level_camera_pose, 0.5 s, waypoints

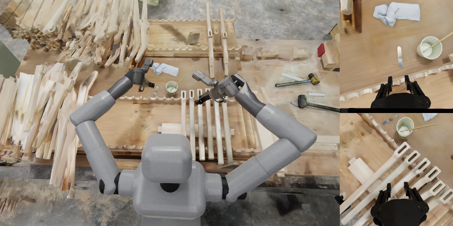R 150 921 610, -38 87 33, 65 0 76, 33. L -134 989 757, 12 88 46, 97 0 -25, 31. Camera 1117, -1 87 50, 100 1 0
R538730403462587533565500576033 L467747439512588546597500475031

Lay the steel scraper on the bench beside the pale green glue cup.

L466744438513587547597500474032
